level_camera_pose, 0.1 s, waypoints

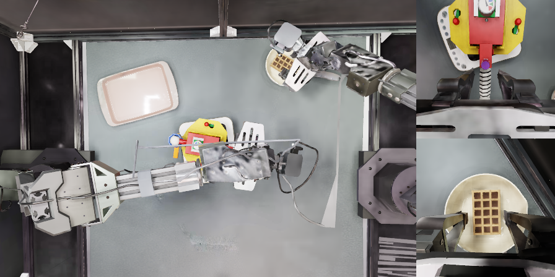R 181 750 183, -31 93 19, 55 1 83, 54. L 43 657 -53, -12 99 1, 15 1 99, 37. Camera 773, -6 100 -3, 100 6 0
R545688296469593519555501583054 L511664237488599501515501599037

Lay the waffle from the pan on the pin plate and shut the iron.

R545687296469593520555501584055 L511665237488599500515501599038
